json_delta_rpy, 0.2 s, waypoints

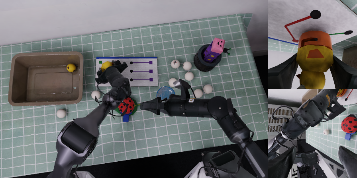R 231 -63 246, 21 85 -49, 1 -50 -86, 77. L 455 79 58, 65 26 -72, -39 92 -2, 58. Camera 123 6 1002, 22 -3 -97, -14 -99 0

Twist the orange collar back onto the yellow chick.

{"right": {"position": {"x": 0.2, "y": 0.4, "z": 0.6}, "rotation": {"roll": 0.1, "pitch": 0.1, "yaw": -0.2}}, "left": {"position": {"x": 11.5, "y": 5.2, "z": 0.1}, "rotation": {"roll": -0.5, "pitch": 0.3, "yaw": -0.1}, "grip": 0.48}}
